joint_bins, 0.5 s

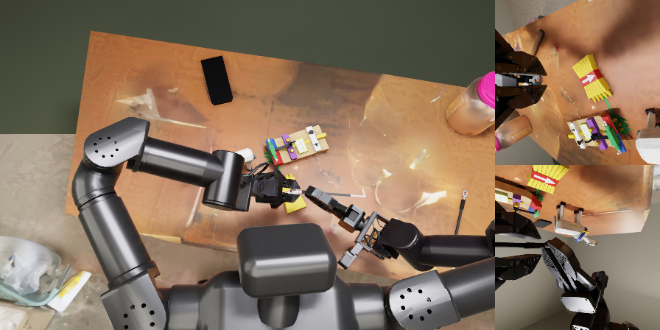R joints -87 -75 151 -123 41 17 -47, 316 -137 183, 59 80 -7, -1 9 100, 26. L joints -103 28 -115 -127 -103 -36 -11, 321 -91 179, 15 -59 -79, 97 -8 25, 15. Camera 13 58 1315, 32 -1 -95, -1 -100 1

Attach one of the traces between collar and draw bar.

154 149 121 144 144 175 101 66 128 128 128 128 128 128 128 0
